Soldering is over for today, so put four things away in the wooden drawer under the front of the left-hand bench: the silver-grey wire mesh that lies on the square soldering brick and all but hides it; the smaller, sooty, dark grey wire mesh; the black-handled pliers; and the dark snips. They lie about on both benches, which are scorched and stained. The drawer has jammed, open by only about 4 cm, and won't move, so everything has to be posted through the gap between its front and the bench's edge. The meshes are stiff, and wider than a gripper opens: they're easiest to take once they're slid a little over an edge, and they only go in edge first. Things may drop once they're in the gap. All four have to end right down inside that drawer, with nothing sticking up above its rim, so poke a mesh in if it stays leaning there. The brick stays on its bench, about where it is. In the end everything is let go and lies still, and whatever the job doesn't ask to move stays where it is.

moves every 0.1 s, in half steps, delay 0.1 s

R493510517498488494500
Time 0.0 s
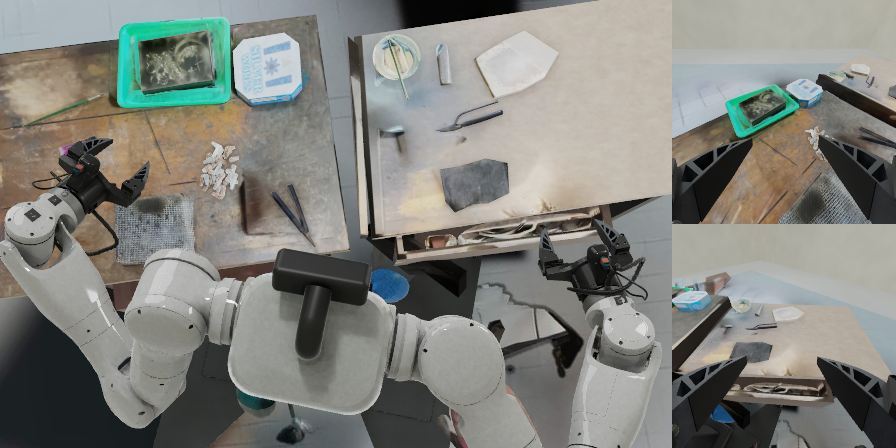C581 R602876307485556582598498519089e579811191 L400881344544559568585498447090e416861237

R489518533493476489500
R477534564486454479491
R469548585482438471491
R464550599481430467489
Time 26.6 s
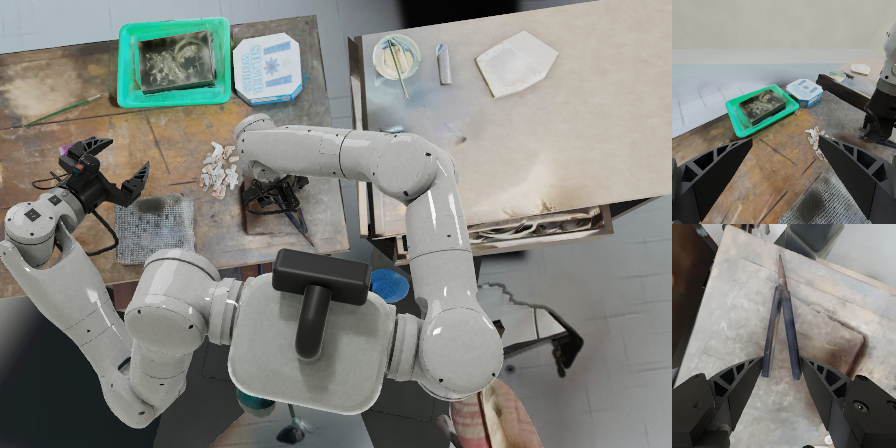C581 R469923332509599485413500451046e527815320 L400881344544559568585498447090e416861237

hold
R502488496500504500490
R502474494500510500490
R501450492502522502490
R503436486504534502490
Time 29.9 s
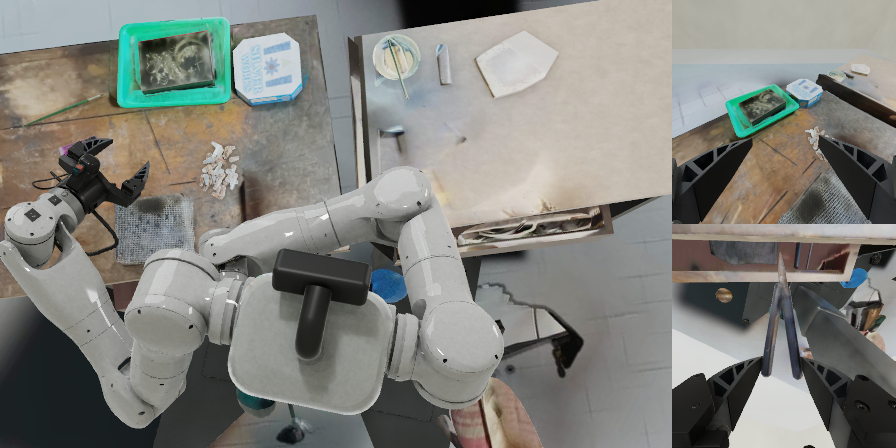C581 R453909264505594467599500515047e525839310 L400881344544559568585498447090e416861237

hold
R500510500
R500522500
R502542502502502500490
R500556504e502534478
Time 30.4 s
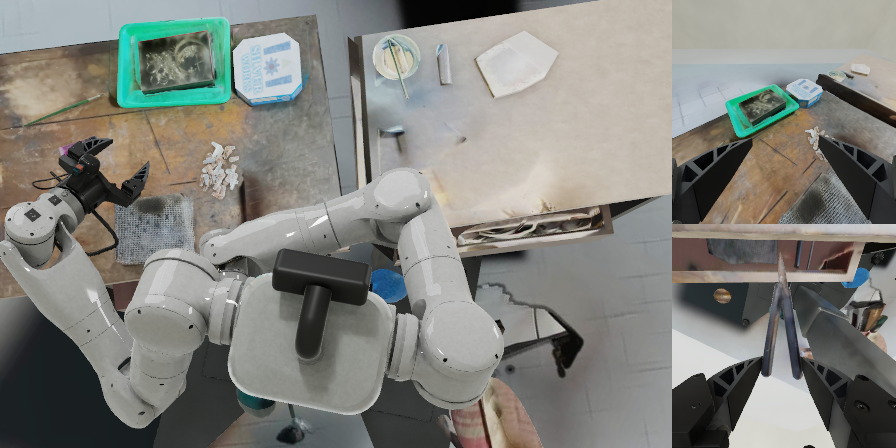C581 R453913264504594467599501515047e524840309 L400881344544559568585498447090e416861237

R500560520510500499490e500530480
R499558534516500501490
R494552547522500502490
R494548555528500504490
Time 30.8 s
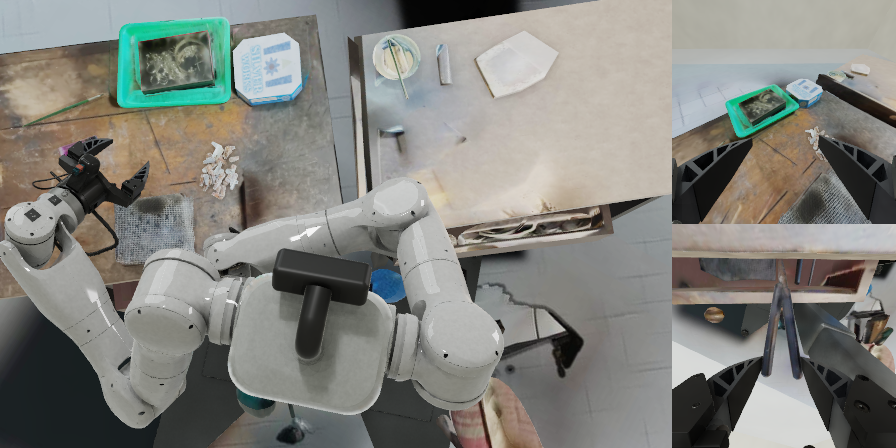C581 R452925270503597475599500514047e524844307 L400881344544559568585498447090e416861237

R491538559533500505490
R493532563536500503490
R491522561536498503490
R492516557535498505490
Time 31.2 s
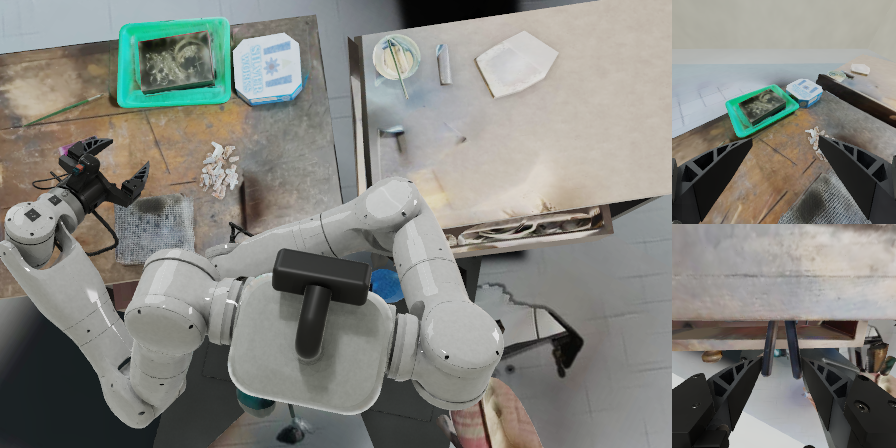C581 R450932282500600499599500514047e522843307 L400881344544559568585498447090e416861237

R494516547526498504490
R497518534518498503490
R496516524510500501490e499514490
R499514512e505518488
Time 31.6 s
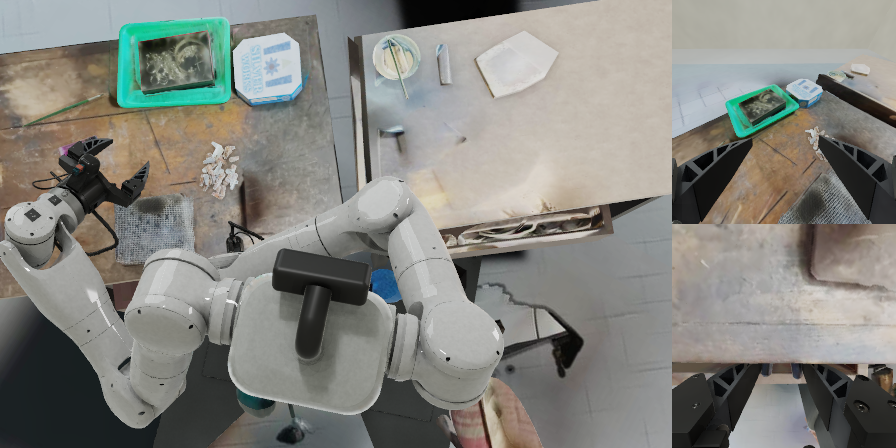C581 R449936291497599516599500515047e520842307 L400881344544559568585498447090e416861237

R500508504500502500515
R500502504500500500515
R498500502500500500512
hold
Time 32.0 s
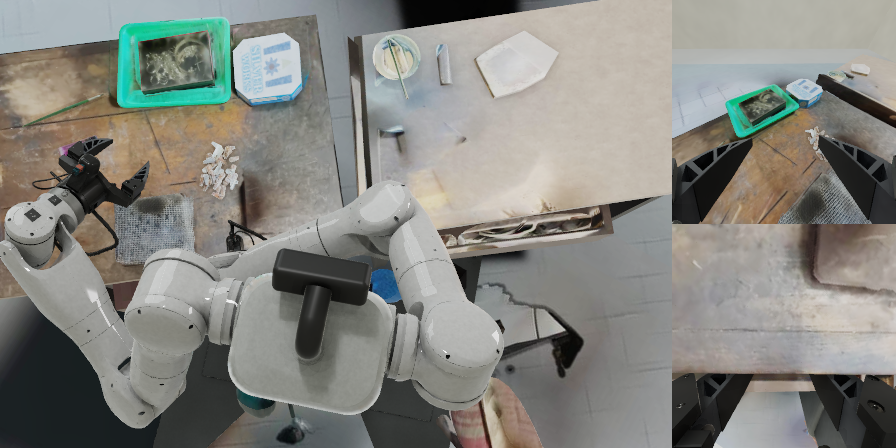C581 R449937292497599517599500515060e520844305 L400881344544559568585498447090e416861237

hold
hold
hold
R500482498498500500500 L502510496497508510493
R502466498496500500500 L503520492494518523493
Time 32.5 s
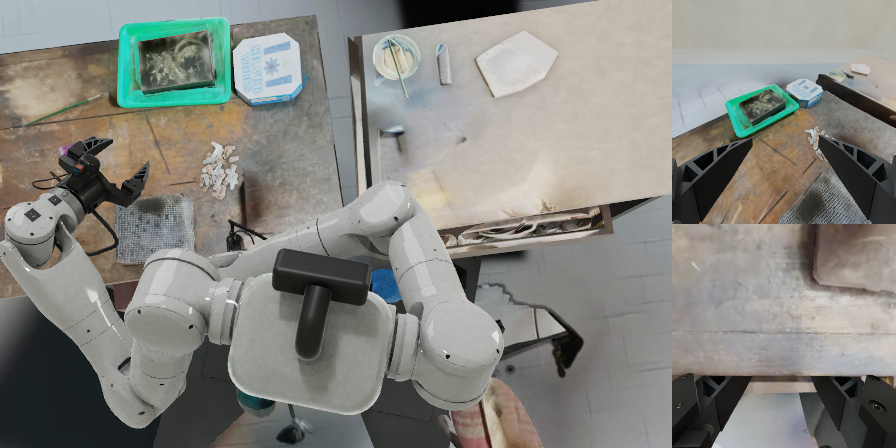C581 R449937292498599517599500515060e521843306 L400881343544559568584499446089e414860236

R508436499492500499500 L509536485489534541478e434450471
R512416499488500497500 L512548479486544555481e411430467
R519398509486500499500 L514558471481550562472
R531392518486500499500 L514558471481552564480
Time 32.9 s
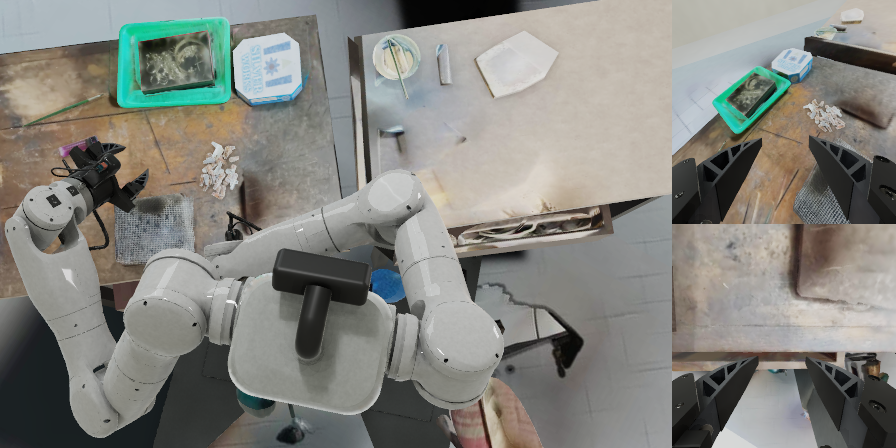C581 R451923291499600509599499514060e525838310 L401889341536577553566519427062e402851233

R551406538490500501506 L514554475483550562472e416424507
R566424549494500500506e574418542 L514554475485550561480e413418521
R587450561498500500513e587412537 L512560473484544553480
R598466573502500500510 L512562479485538543489
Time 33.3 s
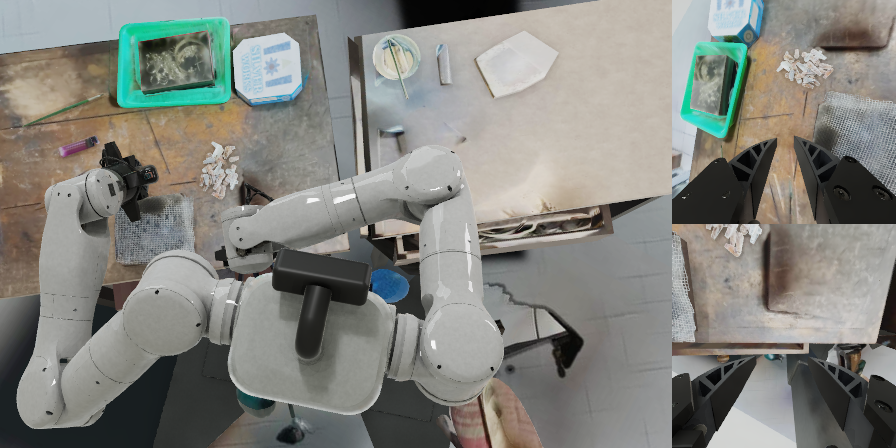C581 R462906297499600500599501515068e538827317 L402901336511593534525531408027e387838235

R606474568500502498514 L509548487490526527492
R600474566500502500510 L507534491495516514500
R576480550500502500510e574450492 L500518496499506508500
R553486536500502500505e548456494 L500506496
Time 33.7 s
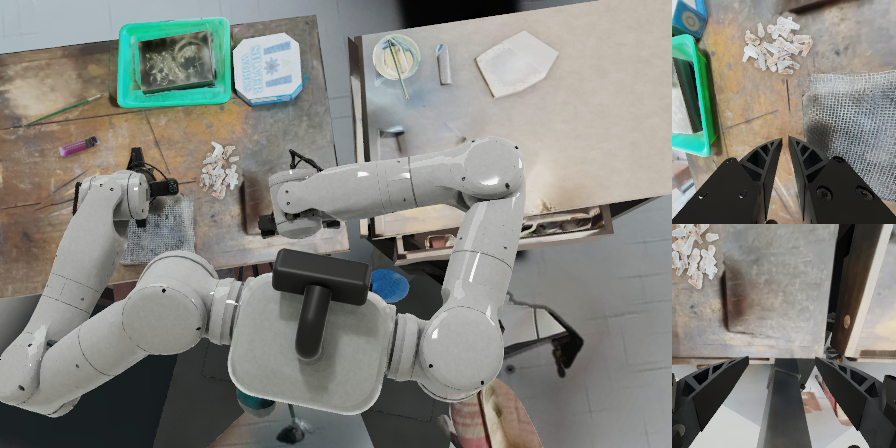C581 R481900310499600500599501515085e557817318 L404909334499596528505528404017e381833241

R529494518
R512498505
hold
hold
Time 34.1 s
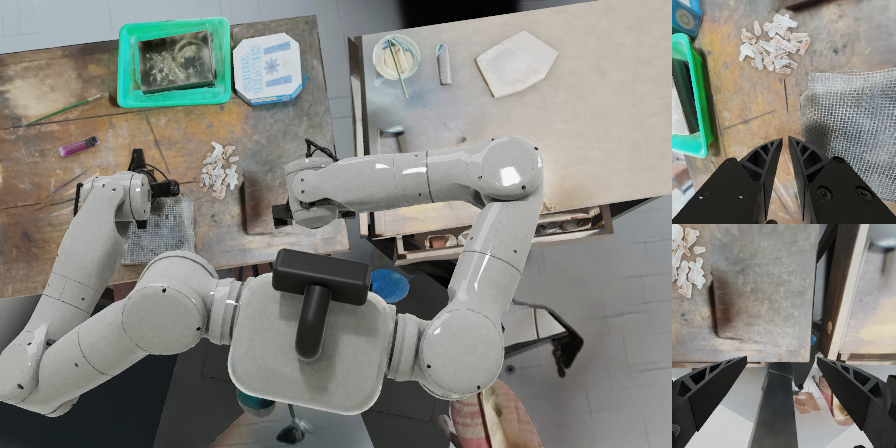C581 R486899314499600500599501514089e562813317 L404910334499596528504528404017e380833241

hold
L500506502
L500512504500498500500
L498524504
L498530504
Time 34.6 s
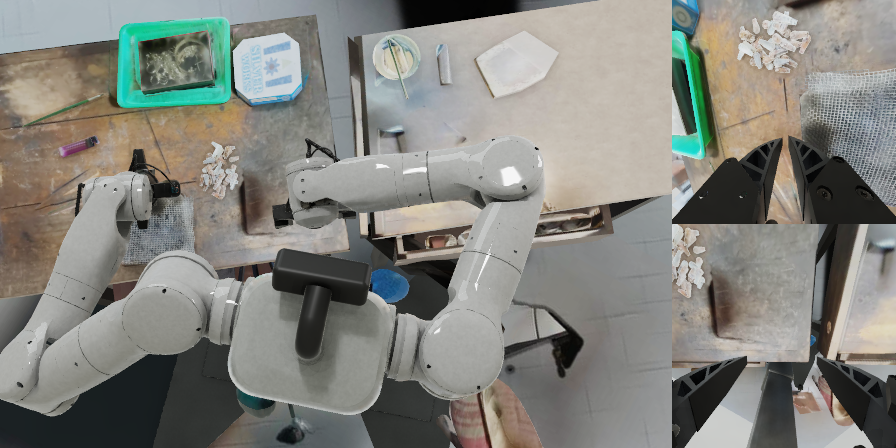C581 R487899314500600500599500514089e563812317 L404911334498596528505528404017e380833241

L499524488
L502514474
L503508458
L502502454
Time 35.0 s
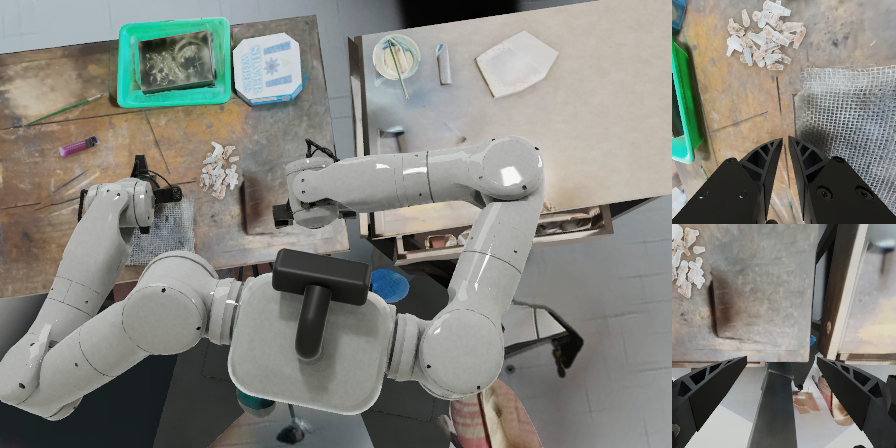C581 R487899314500600500599500514089e563812317 L404915331498596528505529404017e381833239

L502490452
L502480454
L503472440518498501506
L506466423536498501506
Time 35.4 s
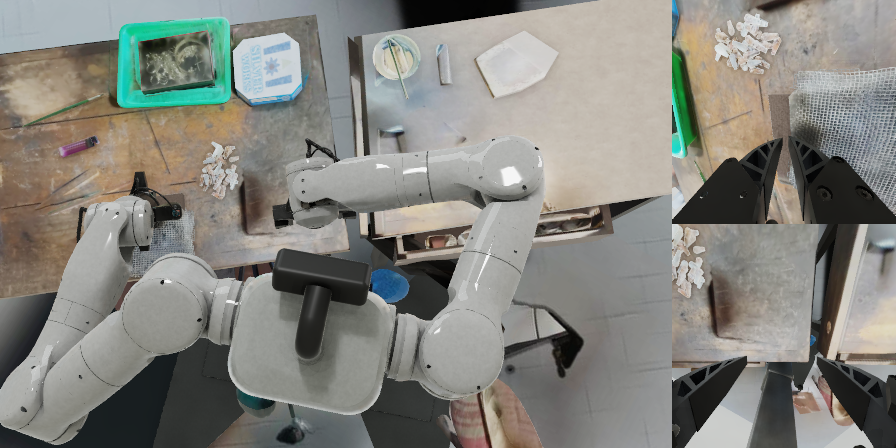C581 R487899314500600500599500514089e563812317 L404912323498595532504532405018e388827228

L507480379544496501513
L503488361554494502510e774394356
L506502345554492502512e824446406
L504508341556488500508e774474462
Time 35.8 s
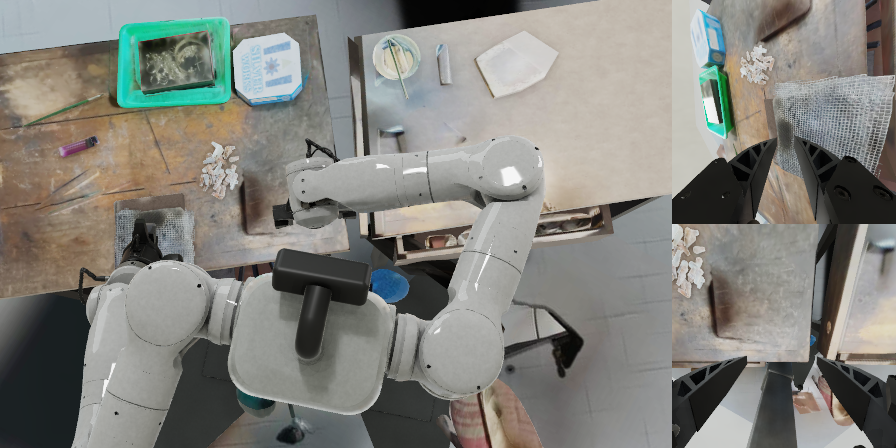C581 R487899314500600500599500514089e563812317 L406906307499577564499564423032e416811202

L508534369542486497506e650502498
L510552403532490497500e555526506
L506554453514494497500
L503542492504498498500
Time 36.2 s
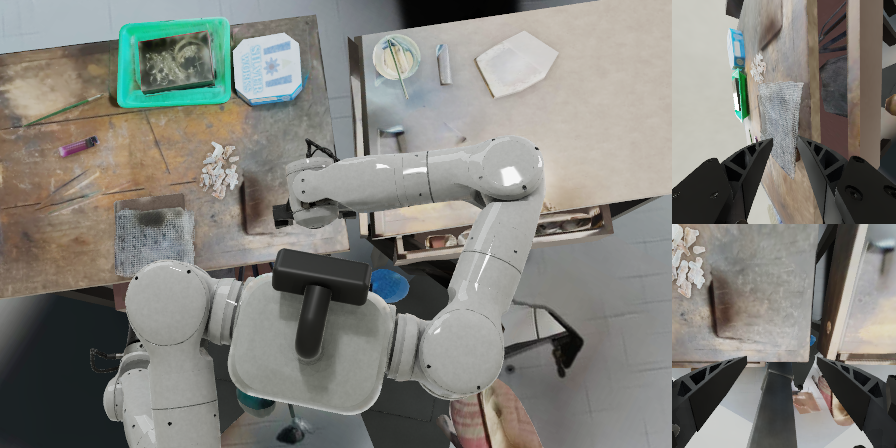C581 R487899314500600500599500514089e563812317 L407912286495556583503583444040e445810198

L502518504
L502506502
hold
hold
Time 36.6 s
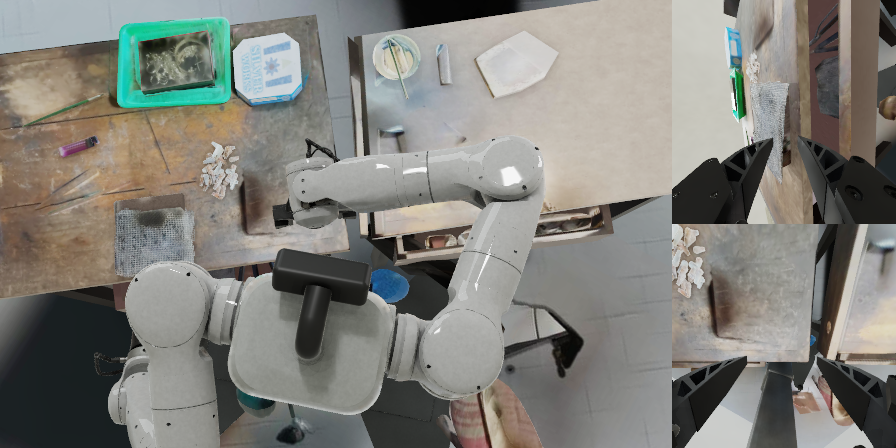C581 R487899314500600500599500514089e563812317 L407915286495555583503584445040e444814199

L501504508
L499504516502502500500
L498504528
L497506536500504500500
L499504534
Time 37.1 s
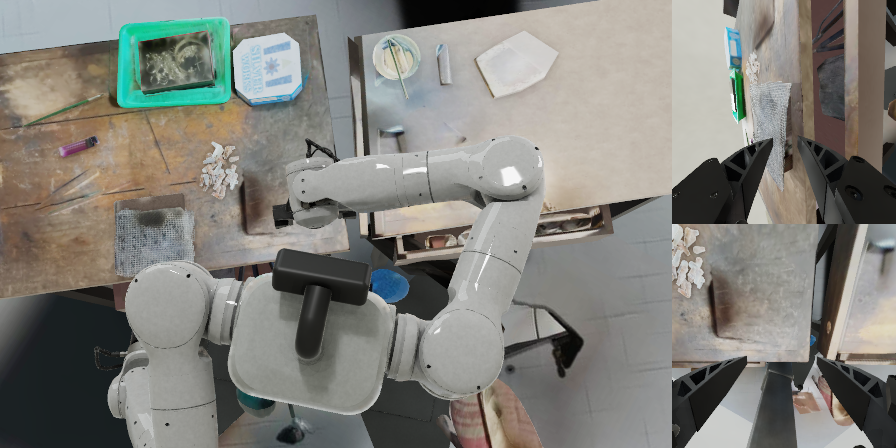C581 R487899314500600500599500514089e563812317 L407916290496555584503584445040e443816199

L498500526
L499500512500500500461
L498498506500500500461e488500499
L498498502500500500476e488498499
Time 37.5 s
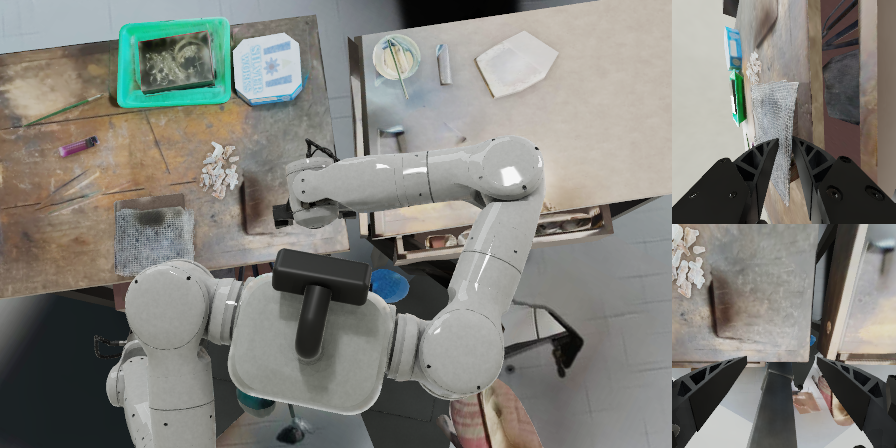C581 R487899314500600500599500514089e563812317 L407916294497554584502584446023e442819200

L502502498500502500481
L502502498500502500481
L502504496498500500482
L502504498
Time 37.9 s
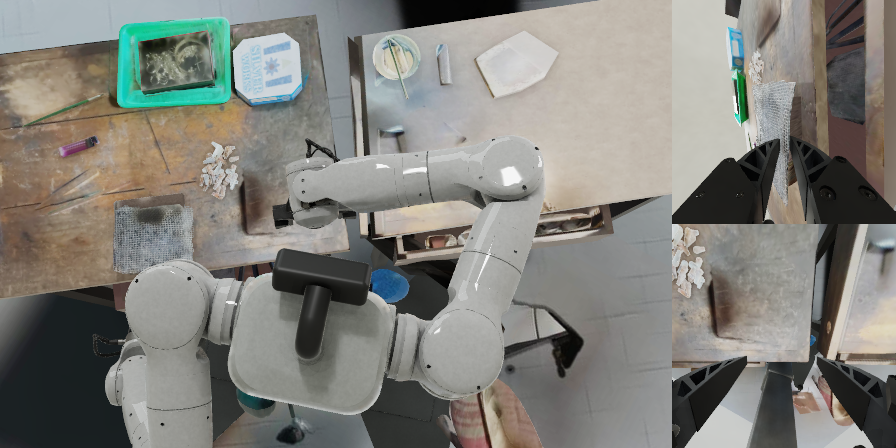C581 R487899314500600500599500514089e563812317 L407916294497554584501584446020e440818200

L502504496
L502504496
L502504496
L502504496
L502504496
L502504496
L502504496
L500504496
L500490496508500499490
L502478494518500501490
L501456488534500501490
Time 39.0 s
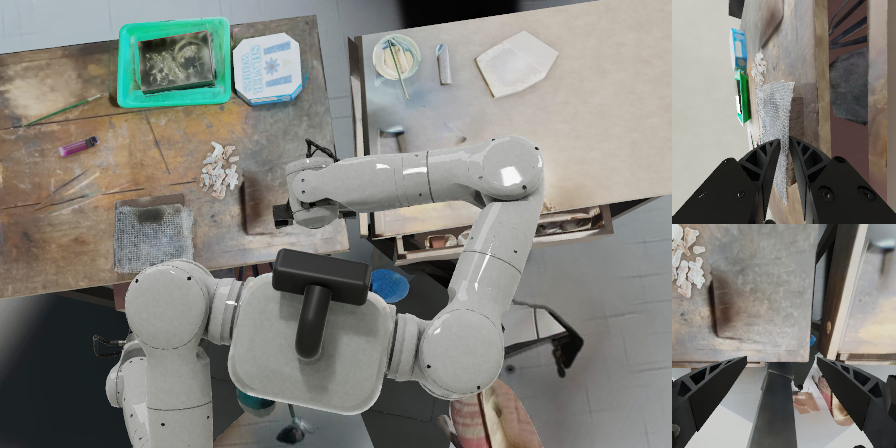C581 R487899314500600500599500514089e563812317 L407914294497550587501587450018e440818200

L501440484546500500485
L504462452534498499489
L508486423520496500493
L508502397508496499493
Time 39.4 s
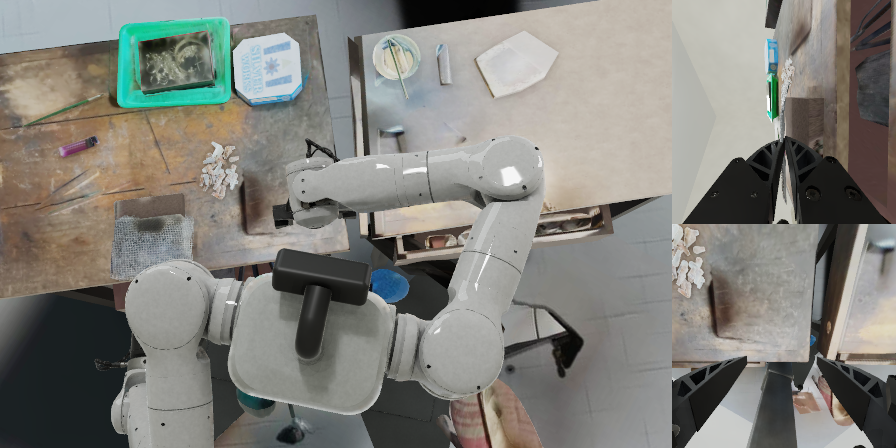C581 R487899314500600500599500514089e563812317 L408905287497526596501597474009e441819200

L511512383502496500493
L511516379498494500493
L509518385496494498493e488496499
L504532423482496499493e490486497
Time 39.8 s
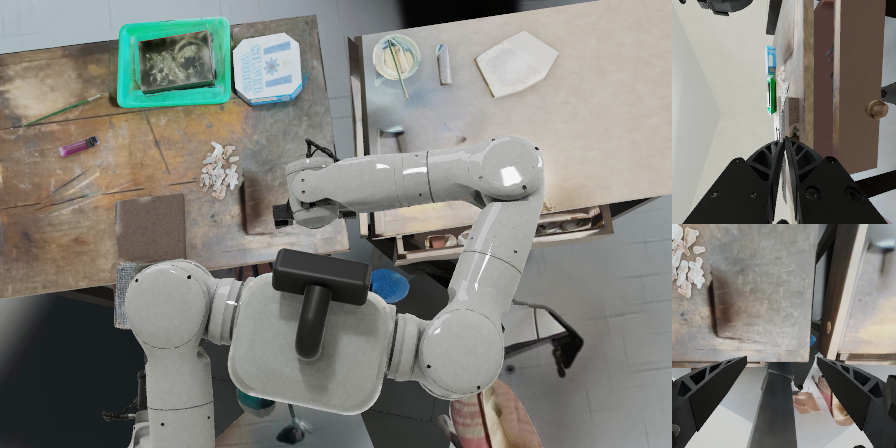C581 R487899314500600500599500514089e563812317 L411908264494525597502597475009e442816199

L501546460470498498493
L497532492474500498493
L496522506480500498493
L497504508492500499493
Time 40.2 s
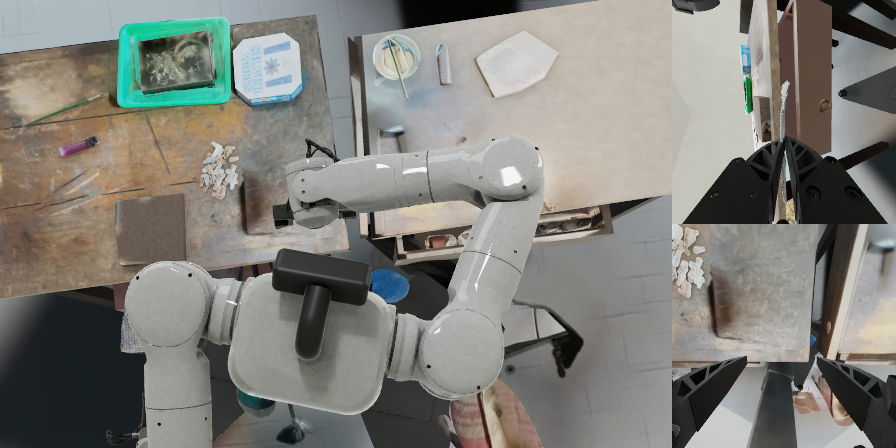C581 R487899314500600500599500514089e563812317 L412917255494544590503590456009e441813198

L494494506
L494494504
L494494504
L496494504
L496494504
L496494504
L496494504
L496494504
L496494504
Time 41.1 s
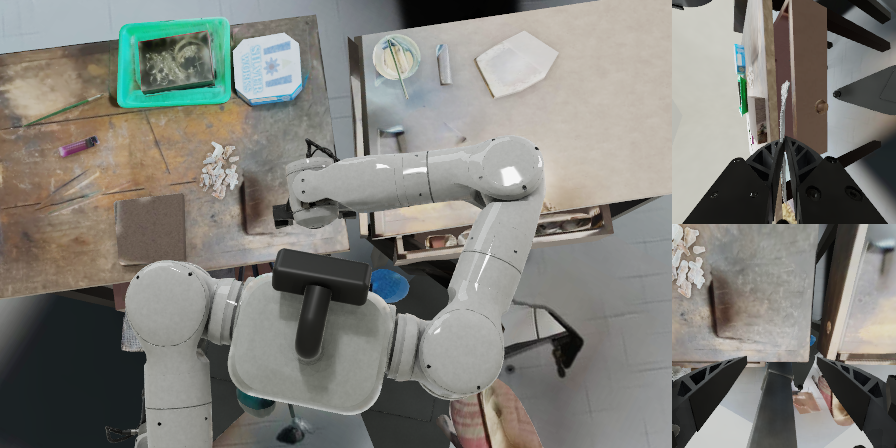C581 R487899314500600500599500514089e563812317 L412917256494546588504589454009e441812198

L496496502
hold
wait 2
L499504512
L498512522
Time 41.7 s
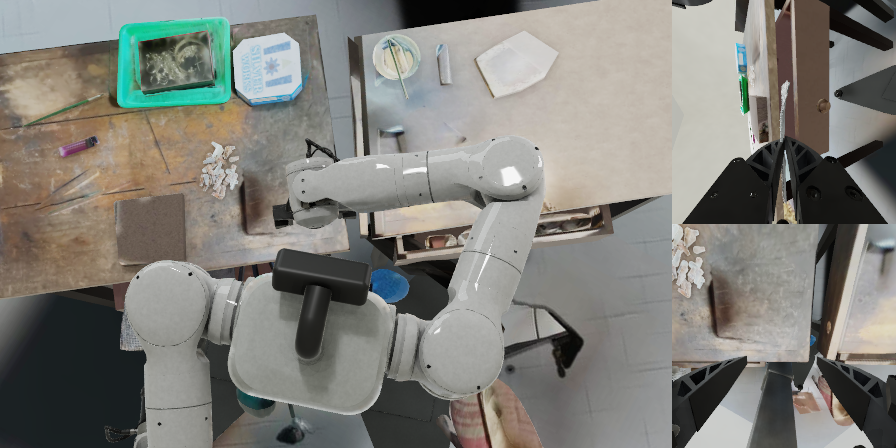C581 R487899314500600500599500514089e563812317 L411917256494546589504589454009e441812198

L495524544
L493532561
L492532573
L492532573
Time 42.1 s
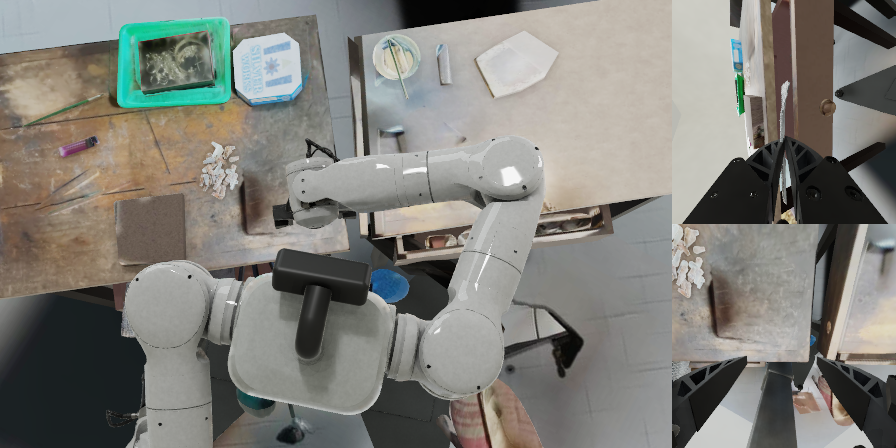C581 R487899314500600500599500514089e563812317 L410922265493546588504589454009e441817199

L492532573
L494534571500500502493
L493532565492500501493
L495528559486500499493e480514506
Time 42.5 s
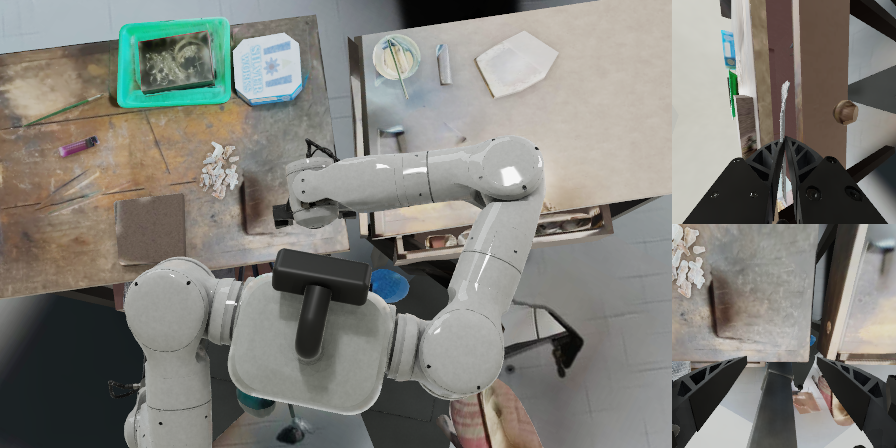C581 R487899314500600500599500514089e563812317 L409930277493548587504588452009e439825201

L494522553482500499493e478506502
L500524550480502498493
L499514538486502499493
L496508530490502501493
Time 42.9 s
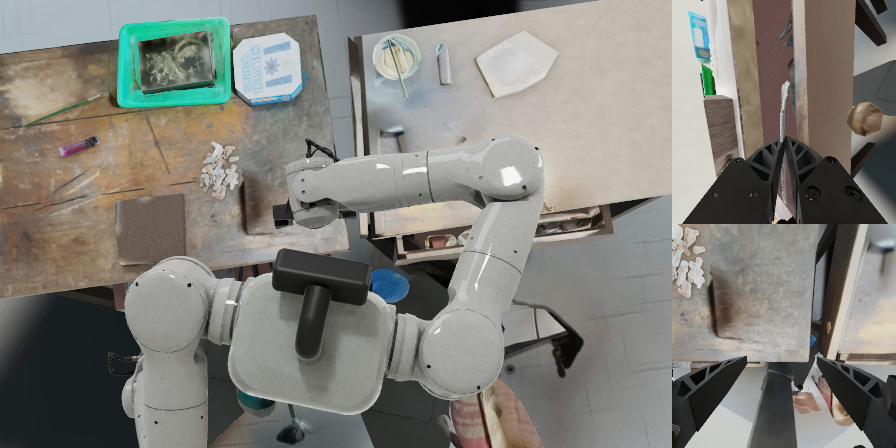C581 R487899314500600500599500514089e563812317 L408936286494560579505580440009e437826202

L497504514494500500514
L499498510500500500509
L498500504500500500505
hold
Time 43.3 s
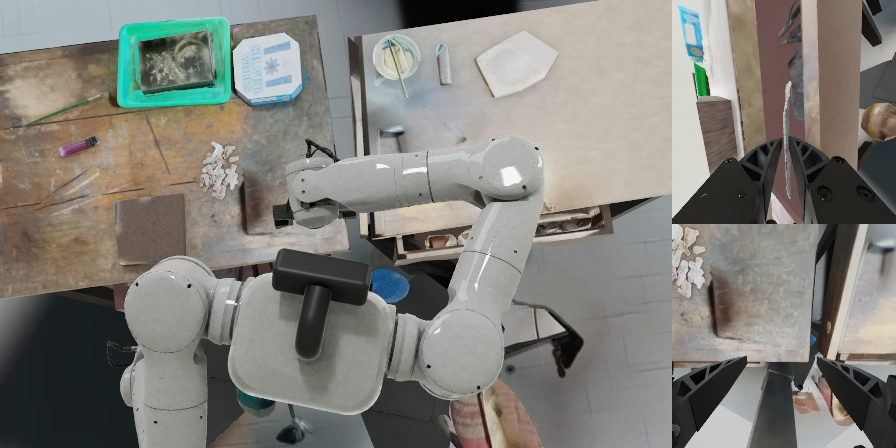C581 R487899314500600500599500514089e563812317 L408936289494563577505578437018e436827202

hold
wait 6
L501494492
L501486482
L503472462
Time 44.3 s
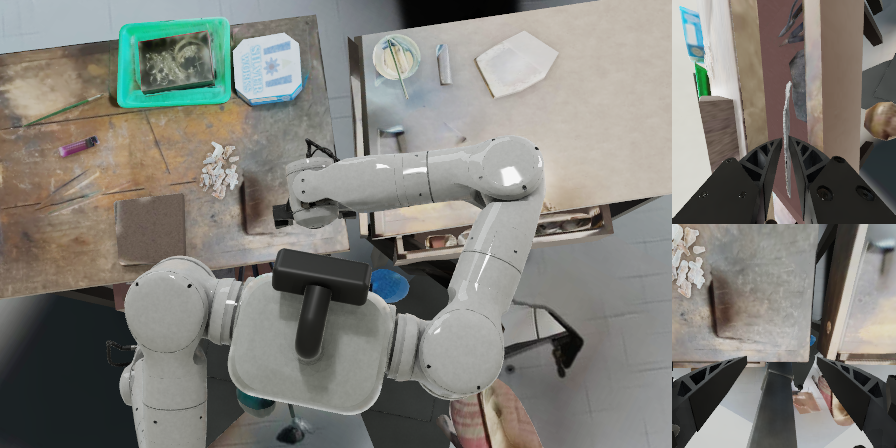C581 R487899314500600500599500514089e563812317 L407935289494563578505578437017e436826202

L504460450
L502440454
L501422466
L483414487492506501520
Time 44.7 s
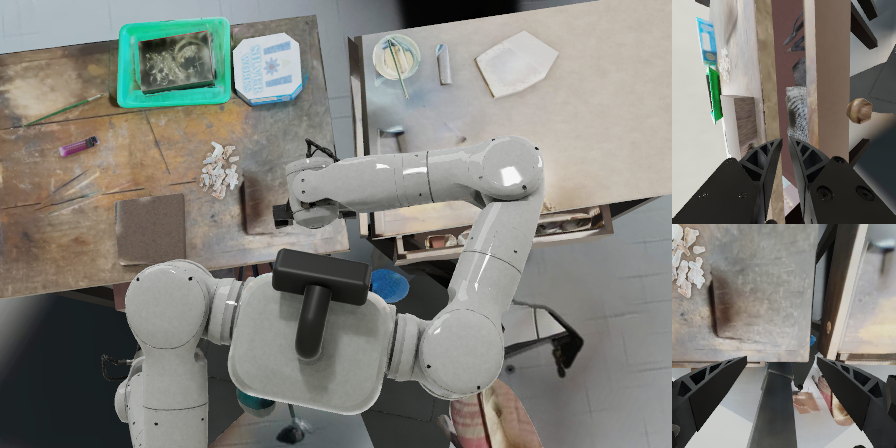C581 R487899314500600500599500514089e563812317 L408925282494562578505578438017e439816199

L464416501486514501520
L443424520480522504540
L426432530476524506539
L444448530482522503540e460508501
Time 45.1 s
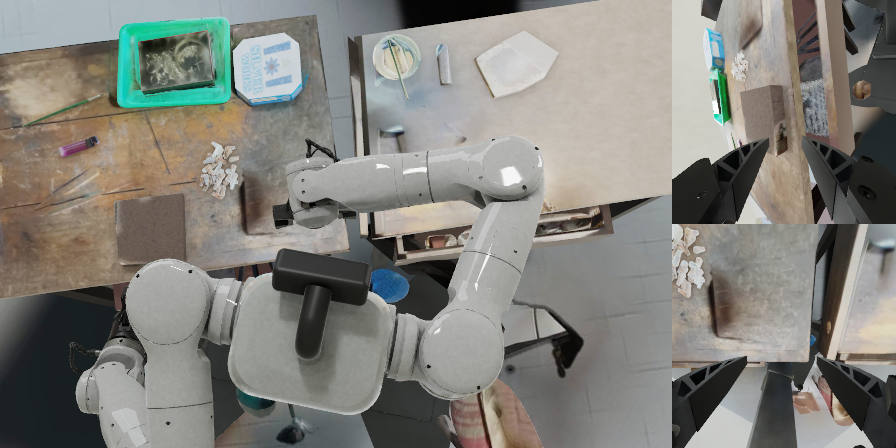C581 R487899314500600500599500514089e563812317 L400909284503572570498570428058e441808198

L462464523488516503523e472516502
L481482514496506502509
L492494507
hold
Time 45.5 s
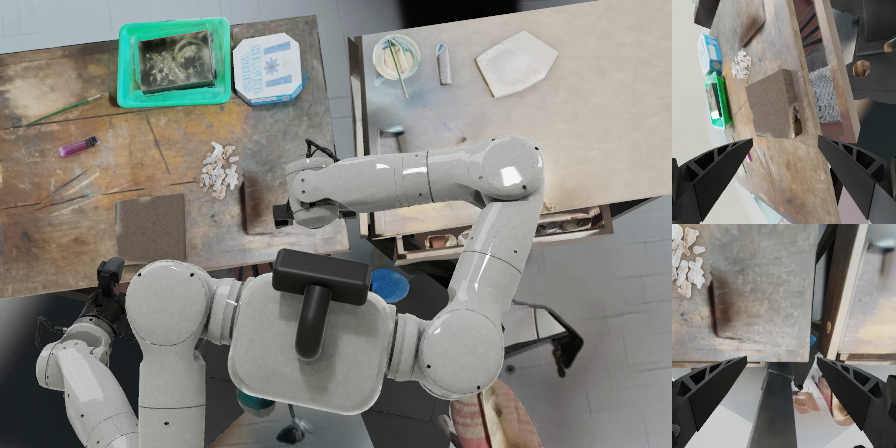C581 R487899314500600500599500514089e563812317 L393903288508577564490564424089e436809198

hold
hold
hold
hold
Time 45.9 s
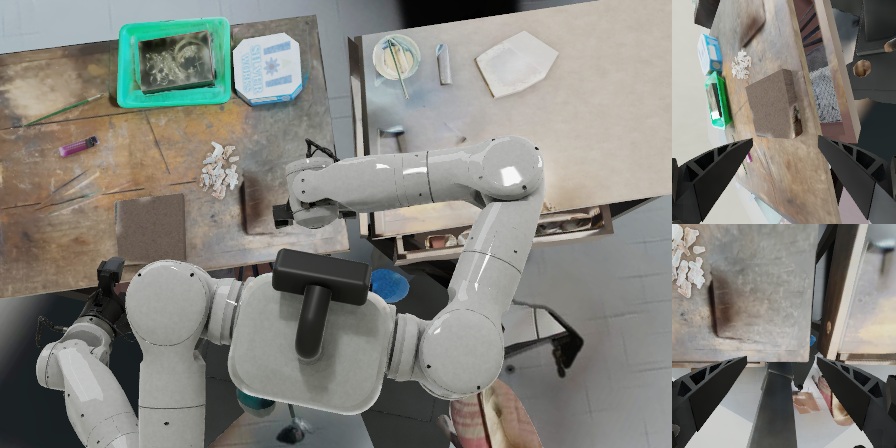C581 R487899314500600500599500514089e563812317 L393903288508576564490564424089e436809198

hold
hold
hold
hold
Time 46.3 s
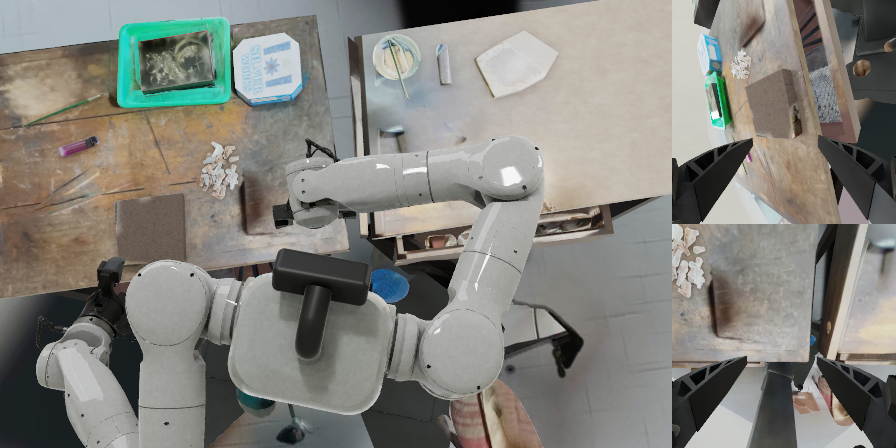C581 R487899314500600500599500514089e563812317 L393903288508577564490564424089e436809198

hold
hold
hold
hold
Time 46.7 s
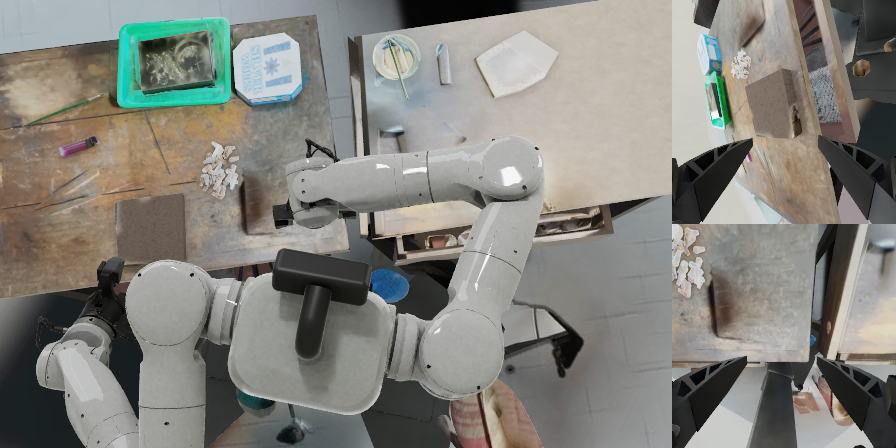C581 R487899314500600500599500514089e563812317 L393903288508577564490564424089e436809198

done
